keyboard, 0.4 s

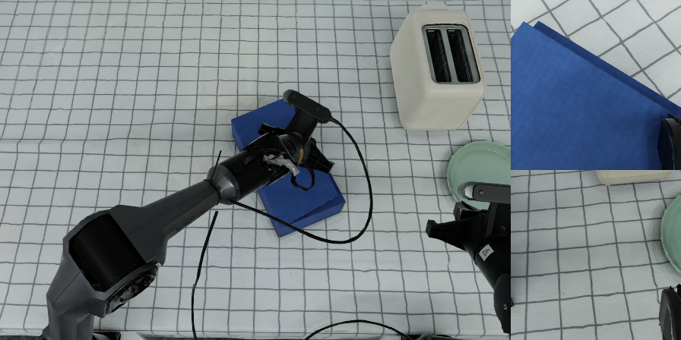R 326 664 215, 7 71 70, 100 0 -10, 0. L 93 748 375, 33 80 50, 83 0 -55, 0. Camera 857, 0 92 39, 100 0 0

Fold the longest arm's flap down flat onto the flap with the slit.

L> d4 f13 w2
